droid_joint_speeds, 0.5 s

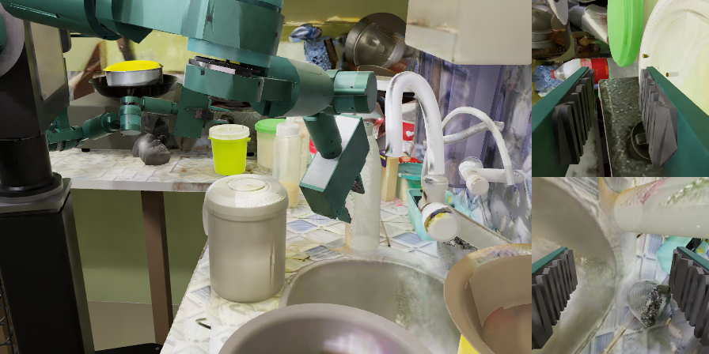R joints -16 36 3 -88 77 41 -80, 568 -288 164, 45 44 -78, 59 50 63, 56. L joints 90 95 -59 -109 71 73 28, 432 384 187, 91 33 -25, -23 -8 -97, 27. Camera 233 -1014 503, 22 91 -35, 97 -23 0

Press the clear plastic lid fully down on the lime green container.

[0.00, 0.00, 0.00, 0.00, 0.00, 0.00, 0.00, 0.30, -0.01, 0.02, 0.11, -0.16, 0.02, 0.16, 0.14, 0.66]
